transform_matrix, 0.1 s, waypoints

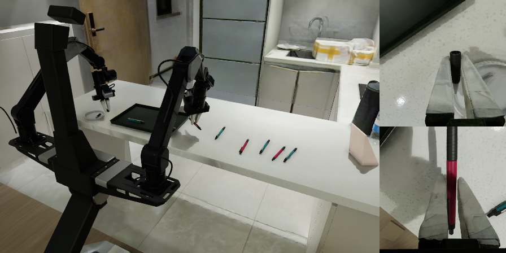R 436 -251 68, 16 21 -96, 78 -62 0, 10. L 372 236 58, -12 -25 -96, -90 43 0, 10. Camera -577 -764 662, 78 41 -48, 47 -88 0
right matrix: 0.599 0.784 0.164 0.436 0.755 -0.621 0.211 -0.251 0.267 -0.002 -0.964 0.068; gripper: 0.010
left matrix: -0.412 -0.903 -0.123 0.372 -0.868 0.430 -0.248 0.236 0.277 0.004 -0.961 0.058; gripper: 0.010

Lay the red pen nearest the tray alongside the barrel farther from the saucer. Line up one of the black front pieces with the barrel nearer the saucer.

right matrix: 0.446 0.887 0.122 0.421 0.854 -0.462 0.238 -0.202 0.267 -0.002 -0.964 0.067; gripper: 0.003
left matrix: -0.302 -0.949 -0.089 0.378 -0.911 0.315 -0.265 0.209 0.279 0.001 -0.960 0.056; gripper: 0.004
